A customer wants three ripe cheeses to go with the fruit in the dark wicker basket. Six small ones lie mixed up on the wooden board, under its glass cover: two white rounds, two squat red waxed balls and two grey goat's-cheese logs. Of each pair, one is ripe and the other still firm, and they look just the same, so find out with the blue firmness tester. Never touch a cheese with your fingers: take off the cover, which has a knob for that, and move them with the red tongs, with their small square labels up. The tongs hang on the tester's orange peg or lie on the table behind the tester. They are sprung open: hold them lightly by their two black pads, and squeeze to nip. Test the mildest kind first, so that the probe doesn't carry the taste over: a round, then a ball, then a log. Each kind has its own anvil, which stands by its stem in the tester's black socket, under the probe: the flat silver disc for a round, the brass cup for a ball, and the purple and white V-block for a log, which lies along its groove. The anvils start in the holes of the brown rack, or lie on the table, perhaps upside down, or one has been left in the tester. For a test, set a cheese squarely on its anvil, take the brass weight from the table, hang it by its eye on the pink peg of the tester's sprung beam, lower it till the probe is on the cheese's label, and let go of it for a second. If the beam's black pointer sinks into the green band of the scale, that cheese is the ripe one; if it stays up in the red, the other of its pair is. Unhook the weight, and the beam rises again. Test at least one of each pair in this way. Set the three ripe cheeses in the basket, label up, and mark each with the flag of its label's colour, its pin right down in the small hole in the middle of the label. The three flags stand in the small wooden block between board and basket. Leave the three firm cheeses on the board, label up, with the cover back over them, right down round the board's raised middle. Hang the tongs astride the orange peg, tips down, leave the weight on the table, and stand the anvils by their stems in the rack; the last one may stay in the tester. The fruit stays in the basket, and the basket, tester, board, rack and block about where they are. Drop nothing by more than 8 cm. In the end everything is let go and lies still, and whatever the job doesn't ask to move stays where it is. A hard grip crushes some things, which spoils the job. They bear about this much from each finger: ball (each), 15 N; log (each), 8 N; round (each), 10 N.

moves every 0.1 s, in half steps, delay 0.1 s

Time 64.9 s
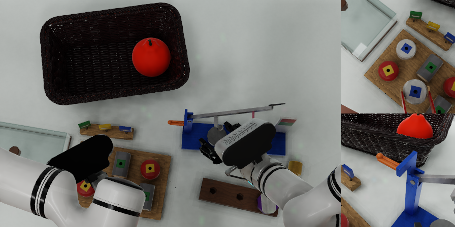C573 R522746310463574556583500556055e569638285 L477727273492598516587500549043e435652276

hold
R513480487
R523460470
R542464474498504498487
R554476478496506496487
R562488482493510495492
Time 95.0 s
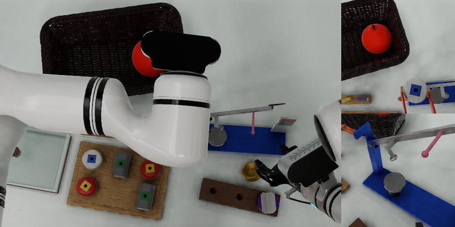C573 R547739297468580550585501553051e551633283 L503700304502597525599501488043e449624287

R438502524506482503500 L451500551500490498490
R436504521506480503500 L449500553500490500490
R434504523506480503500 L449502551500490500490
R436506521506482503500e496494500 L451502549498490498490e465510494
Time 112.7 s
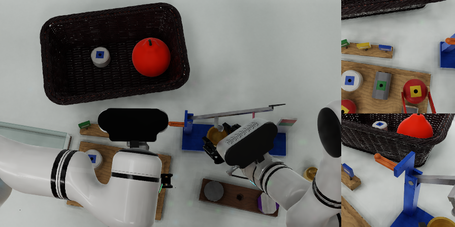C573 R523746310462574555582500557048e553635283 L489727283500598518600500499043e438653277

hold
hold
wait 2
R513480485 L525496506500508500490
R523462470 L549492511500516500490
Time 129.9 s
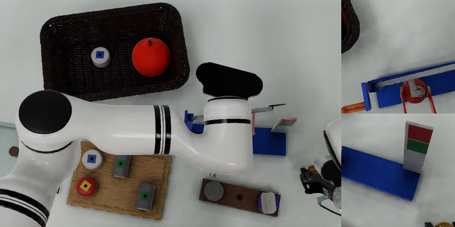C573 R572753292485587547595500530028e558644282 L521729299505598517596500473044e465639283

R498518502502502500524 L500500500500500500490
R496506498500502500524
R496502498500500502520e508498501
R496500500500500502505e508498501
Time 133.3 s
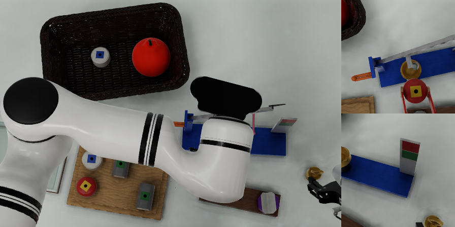C573 R573738287485586548596501529051e563637285 L518719289505598517596500473043e461634285

R436504525508480503500 L429520489
R438504522506482503500 L431520489
R438504524506482503500 L433520489
R438504526506480503500 L433520489
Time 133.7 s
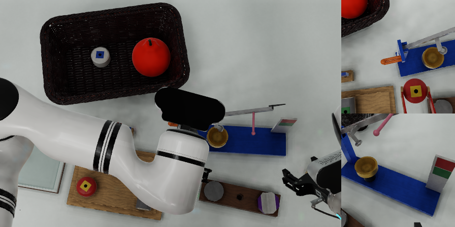C573 R560738292476583550591501541055e557636284 L504722287505598517596500473043e450636285

R436504525506480503500 L433518489
R436504523506480503500 L433518489
R438504522506482503500e484488498 L445534492
R438504522506482503500e490486499 L457550492
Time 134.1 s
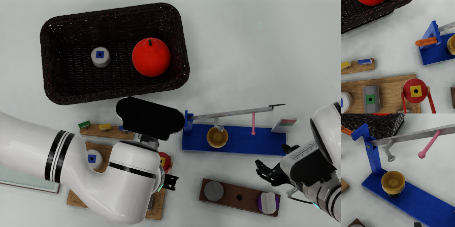C573 R547739297467580550584502554055e551634283 L491726285505598517596500473043e437638283

R440502526506482503500 L479552492
R439502528508482503500 L496550496
R436504525506482503500 L504532498500500500508
R438506520506482503500e494494499 L502514496
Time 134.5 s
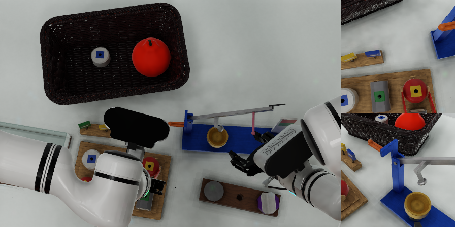C573 R534739303458576549577501564055e548632282 L487736284504598517596500473043e433643280

R446520526504486504500e502504500 L502504498e495512494
R459534530502494502500 Le493510495
R472534521
R481530508
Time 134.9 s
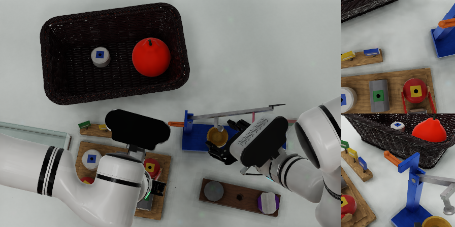C573 R524743309453574548571499570055e546633281 L487737284504598517596501473044e433645280

R494518505498500500460e515506505
R500508498498500500460e517500506
R504502500498502500460
R502502500500502500460
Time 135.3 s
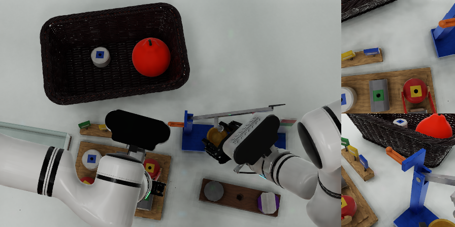C573 R522746310453574548571500571043e547634282 L487737284504598517596501473044e433645279

R502502500500500498460
R502496500
R500492502
R502476500
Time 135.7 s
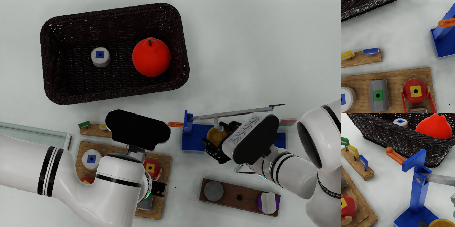C573 R522746310453574547571500571043e547633282 L487737284504598517596500473044e433645279

R502464496e509466509
R511478473e517490508
R518496458500498502490
R525512445
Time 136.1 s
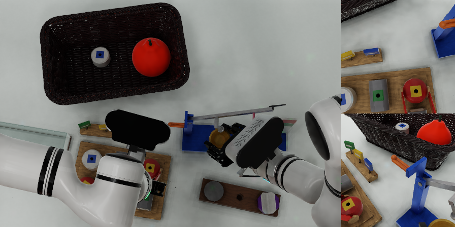C573 R523741306453575547570499571043e549631283 L487737284504598517596500473044e433645279

R520514442500498502490
R520516438
R520516440498498500490
R518514444e534538497
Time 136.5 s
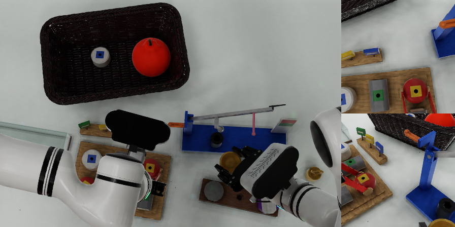C573 R528744295452574547569500572043e553639282 L487737284504598517596500473044e433645279

R513510454500498500490e538532498
R515508466
R508504483
R504504481498498502490
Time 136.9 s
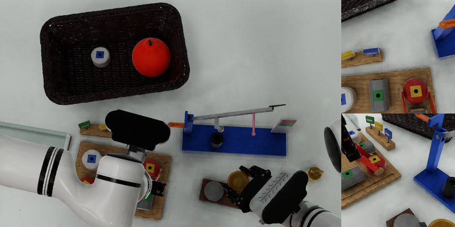C573 R532746286452575546569499573043e558645281 L487737284504598517596500473044e433645279

R504502481e526512499
R504504481e528512499
R507502489
R505502491
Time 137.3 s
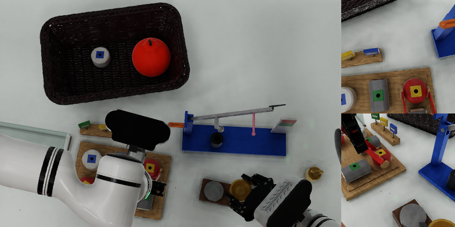C573 R533747283451575545567500574043e562647281 L487737284504598517596500473044e433645279

R503502490
R503502488
R503502488500498500490e522508498
R501502492e524504500
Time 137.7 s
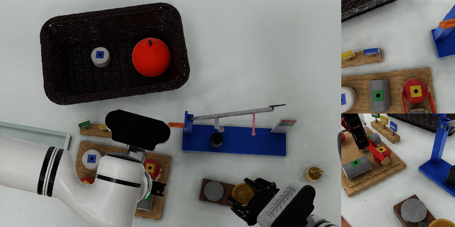C573 R534747280451575545567500574043e563649280 L487737284504598517596500473044e433645279

hold
hold
hold
hold
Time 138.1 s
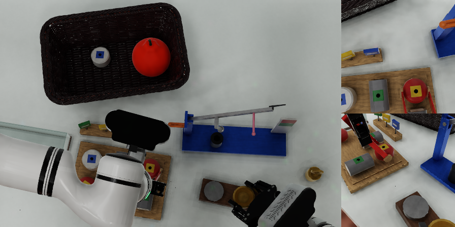C573 R534747280451575544567500574043e566650280 L487737284504598517596500473044e433645279

R496500502 L500500500500500500509
R496504504
R498510502
R498516500
R498520496
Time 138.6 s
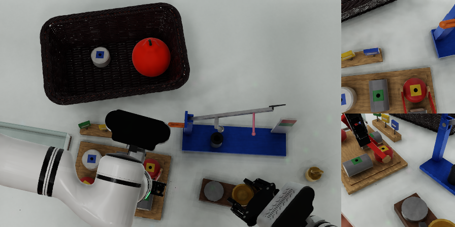C573 R534749281450574545567500574043e566650280 L487737284504598517596500473044e433645279

R500520496e518512494
R502512498500500500514e516508496
R502504500500502500514
R500500500500500500511
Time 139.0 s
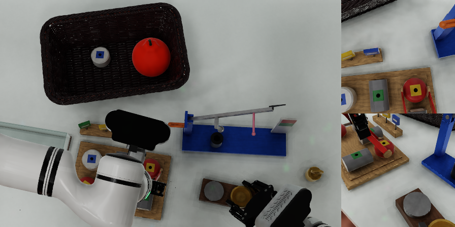C573 R533751280450574545567500574048e568652279 L487737284504598517596500473044e433645279

hold
hold
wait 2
R513482487
R528462475
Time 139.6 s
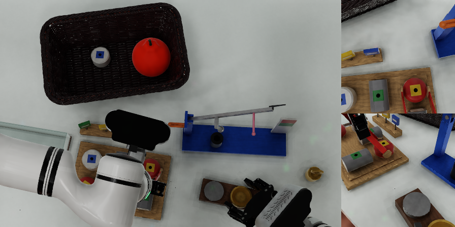C573 R534751280450574545567500574055e569652279 L487737284504598517596500473044e433645279

R542462476
R550470479
R550480481
R545486485
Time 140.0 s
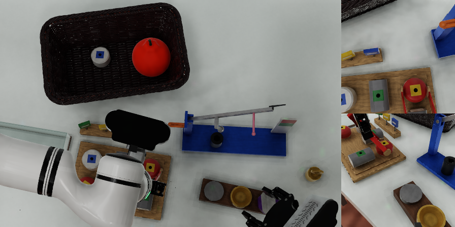C573 R542744275450574544566500575055e574651279 L487737284504598517596500473044e433645279

R537490488
R521494494
R516496496
R518494494
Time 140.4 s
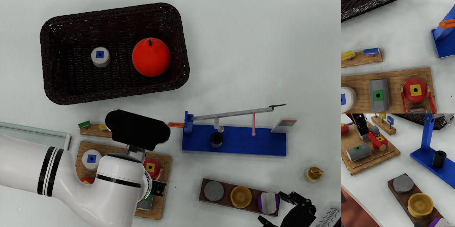C573 R548742272450574545567500575055e579652278 L487737284504598517596500473044e433645279

R520494496
R516496496
R514496497
R514496497
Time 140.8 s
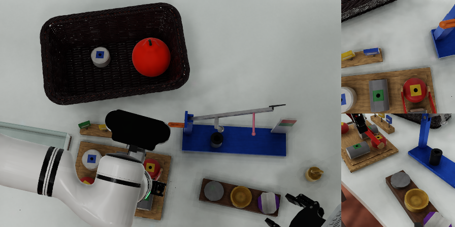C573 R552741271450574544567500575055e581652277 L487737284504598517596500473044e433645279

R512498499
R512498499
R510498499
R506498499
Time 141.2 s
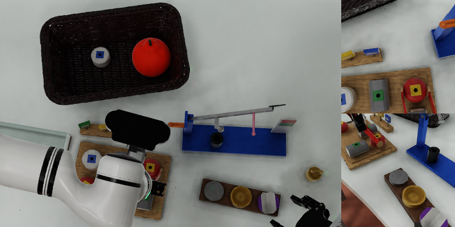C573 R554741271450574545567500575055e583653277 L487737284504598517596500473044e433645279

hold
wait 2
R489518511 L500478500
R476538523 L500454500
R468546525 L484458498500486500500
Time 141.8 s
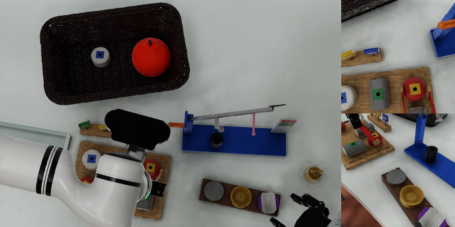C573 R553743272451574545567500574055e582653277 L487734283504598517596500473044e432644280

R468546523 L469474491500472500500
R476532517 L460490486500468500490
R483522510 L458496484500468500490
R490512505500500500460 L458498484500466502486
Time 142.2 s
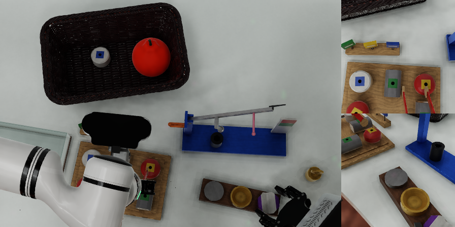C573 R548751277450574545567500574055e578654277 L481729281502598517600500493041e429643279

R496504500500500500460 L460498486500464500489
R498500498500498500460 L460498484500466500508
R498500498500498500460 L458498484500466502509
R498502500500500500460 L460498484500466500506
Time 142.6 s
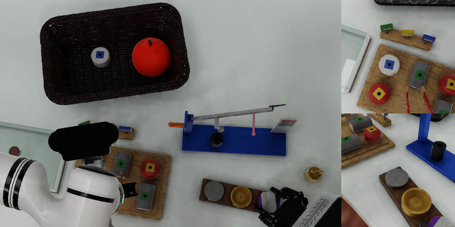C573 R547752277450574545567500574042e577655277 L473729278497598517598500519042e425645276

L460498486500464500500
R498496500 L456498484500464500500
R496490500 L458498484500466500500
R495472507 L475498490500480502500
